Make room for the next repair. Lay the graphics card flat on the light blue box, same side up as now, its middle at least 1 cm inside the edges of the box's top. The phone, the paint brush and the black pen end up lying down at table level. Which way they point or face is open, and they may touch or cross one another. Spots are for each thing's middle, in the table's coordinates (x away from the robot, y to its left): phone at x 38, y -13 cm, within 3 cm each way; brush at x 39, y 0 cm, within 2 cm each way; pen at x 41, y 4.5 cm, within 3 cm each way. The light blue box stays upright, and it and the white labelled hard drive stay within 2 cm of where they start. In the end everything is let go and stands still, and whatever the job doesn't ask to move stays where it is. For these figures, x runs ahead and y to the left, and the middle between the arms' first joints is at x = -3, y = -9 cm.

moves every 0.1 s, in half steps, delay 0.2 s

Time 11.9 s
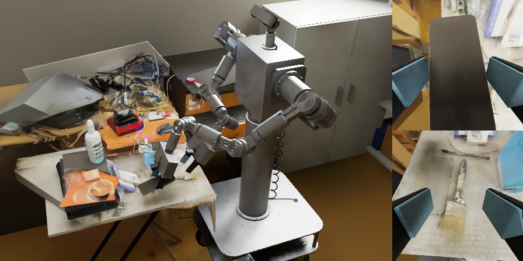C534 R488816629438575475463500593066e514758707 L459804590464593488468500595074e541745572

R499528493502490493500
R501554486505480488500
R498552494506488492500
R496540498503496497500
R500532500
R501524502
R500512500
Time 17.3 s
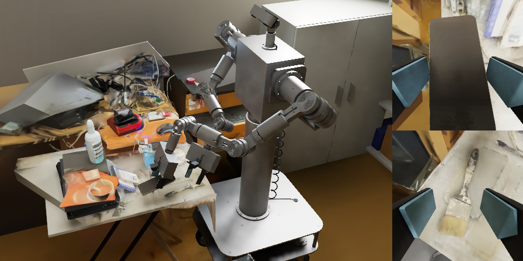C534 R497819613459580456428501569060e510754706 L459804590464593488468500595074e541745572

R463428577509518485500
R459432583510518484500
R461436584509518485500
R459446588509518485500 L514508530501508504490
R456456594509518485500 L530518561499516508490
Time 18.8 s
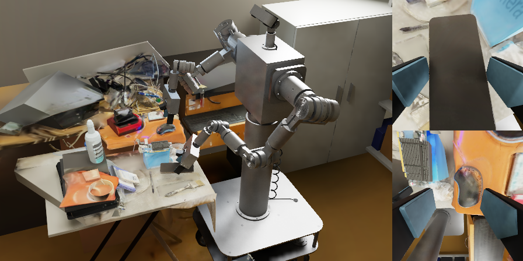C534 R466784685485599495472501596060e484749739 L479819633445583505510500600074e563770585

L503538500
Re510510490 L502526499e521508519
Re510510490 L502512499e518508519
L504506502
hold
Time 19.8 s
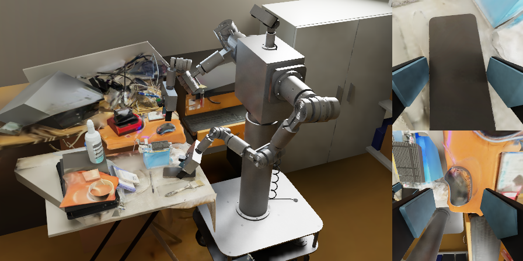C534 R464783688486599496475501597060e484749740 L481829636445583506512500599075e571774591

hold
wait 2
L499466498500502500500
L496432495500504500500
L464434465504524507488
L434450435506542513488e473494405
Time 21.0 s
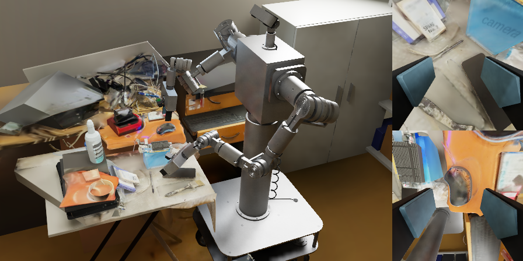C534 R464783688486599496475500597060e484750740 L464812620444575536552498586058e561767567

L462532454501516507494e476470496
L489528483500508500500e489492512
L496502498
hold
hold
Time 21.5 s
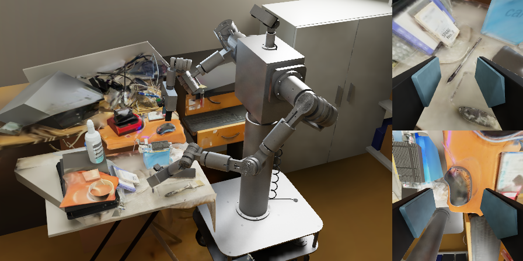C534 R464783688486599496475500597060e484750740 L454815606449571548569501572045e552756556

hold
L489522515500504500500
L477544529500508500500
L485548523
L495544509
L500536503
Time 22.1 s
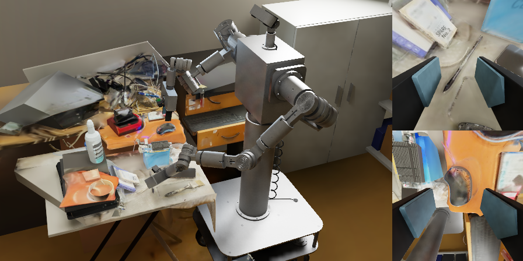C534 R464783688486599496475500597060e484750740 L451820610450571550572501570045e548753562

L500524500
L500512500
hold
hold
hold
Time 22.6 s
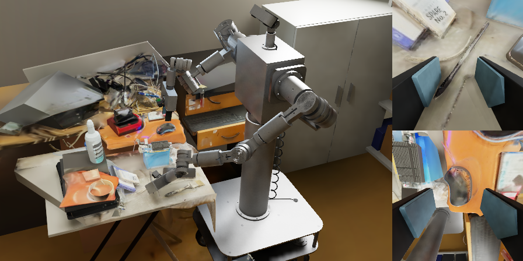C534 R464783688486599496475500597060e484750740 L452828610451571550572500570045e544749568

hold
L500502500
L500504500
L500504500
L498504501
L498504501
L500504500
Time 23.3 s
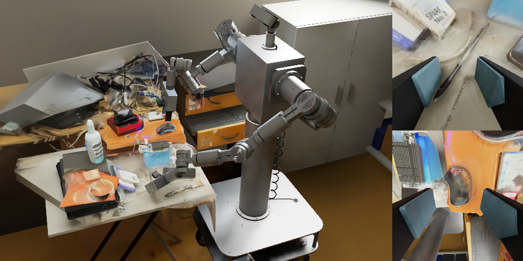C534 R464783688486599496475500597060e484750740 L451828610451571550572500570045e544748569

L500504500
L500500500
L500500500
hold
hold
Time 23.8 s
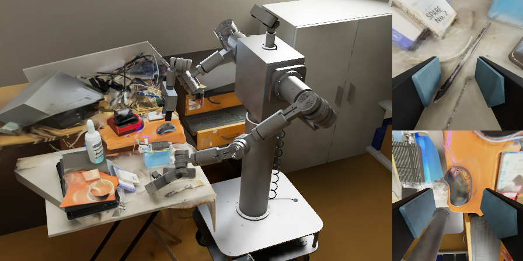C534 R464783688486599496475500597060e484750740 L451828610450571550571500570045e542746571

L510498512500506500500
L520494525499512498500
L528498524495514497491e514522483
L529504520492516494491
L516504510495510497460
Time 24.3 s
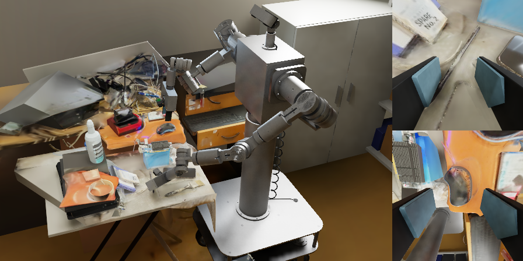C534 R464783688486599496475500597060e484750740 L454827615454571553575500566042e544749570

L500498503499502498463
L500500500500500500478
L498498501500500500492
L501502502500500500492
L499500498500500500492
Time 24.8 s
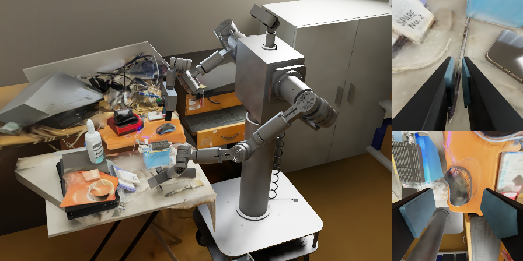C534 R464783688486599496475500597060e484750740 L456828617459574553579500561009e544749569

hold
hold
hold
hold
L504466499500494500492
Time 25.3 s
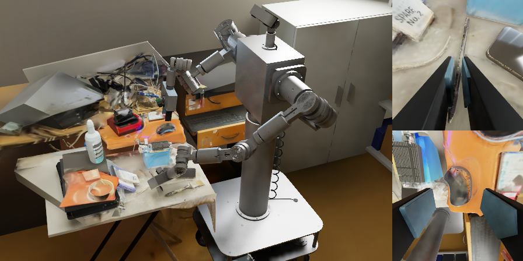C534 R464783688486599496475500597060e484750740 L457828616459574553579500561009e545750568

L509432495500488500492
L534458482498468501492
L550490472498444501492
L564504473500434500492e623620533
L565502472501432502492e621610574
L562502475503434500492
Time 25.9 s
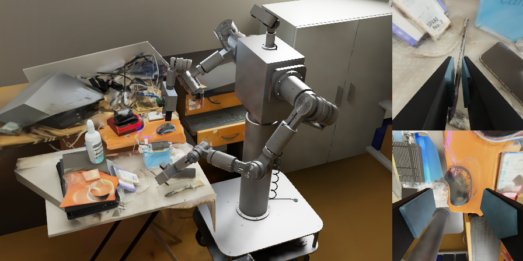C534 R464783688486599496475500597060e484750740 L462819612445575538558501582008e559763559

L559504477503436500492
L557504478503438500492
L559504477502438499492
L559502477502438499492e538508567
L560502479502438499492e523502553
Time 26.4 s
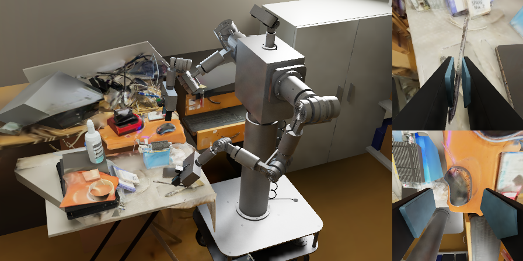C534 R464783688486599496475500597060e484750740 L478819603433574499499501600008e583781580

L552504478500444500492
L548508483500448500492
L529528491502470499492
L510548500502492499492e492504475
L503542497e487504462
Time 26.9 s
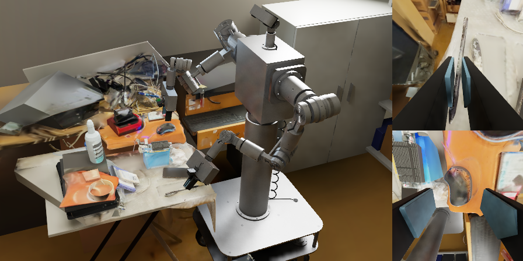C534 R464783688486599496475500597060e484750740 L491820597442574466449500586008e589781595

L499526496
L500512500
hold
hold
hold
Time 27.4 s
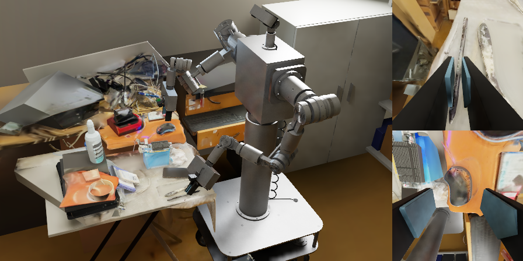C534 R464783688486599496475500597060e484750740 L492828597443574465447500585008e588781592

L500502500500500500516
L500502500500500500516
L500500500500500500509
hold
hold
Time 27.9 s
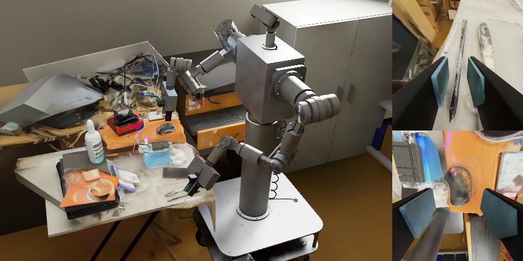C534 R464783688486599496475500597060e484750740 L492828597443574465447500585023e588781592

hold
L500464497
L501430494500500497500
L502418462508502488500
L504418429515502477500e445486452
L505418412518502475500e421476430
L500416406518504475500
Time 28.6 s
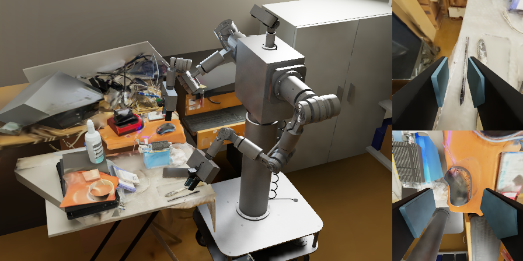C534 R464783688486599496475500597060e484750740 L493815591449580468448501585023e584780591

L501430416515502477500
L501440432513500481500e432458434
L499466464506500492500e462474448
L494486484
hold
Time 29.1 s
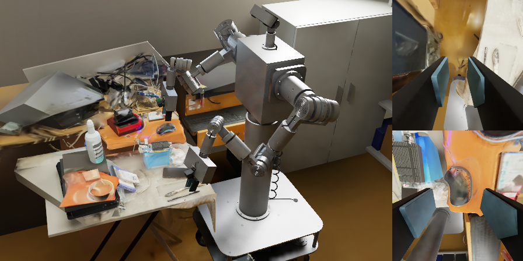C534 R464783688486599496475500597060e484750740 L495798571467593481450500587023e566772576

hold
hold
hold
hold
hold
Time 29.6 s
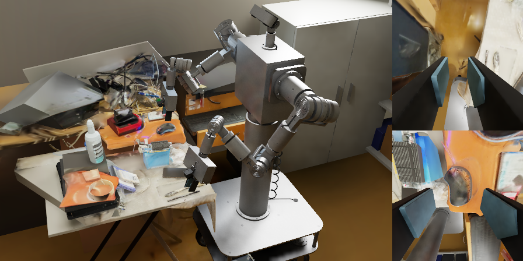C534 R464783688486599496475500597060e484750740 L495797570467592481450500587023e565771573

hold
hold
hold
hold
hold
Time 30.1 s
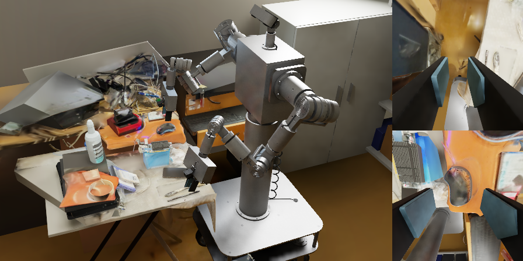C534 R464783688486599496475500597060e484750740 L495797570467592481450500587023e565771573

hold
hold
hold
hold
hold
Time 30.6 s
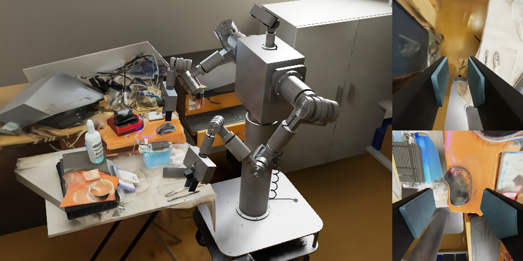C534 R464783688486599496475500597060e484750740 L495797570467592481450500587023e565771573

done
